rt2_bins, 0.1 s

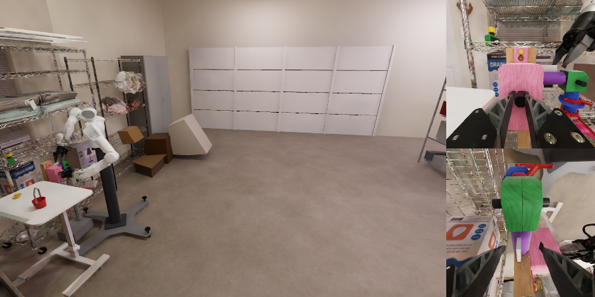R 403 -47 76, 22 49 -85, -86 51 7, 65. L 354 130 20, 86 -51 0, -51 -86 0, 20. Camera -412 2536 1026, -32 -88 -35, -94 35 0

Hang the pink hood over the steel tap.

0 128 128 128 128 128 128 63 128 128 128 128 128 128 255
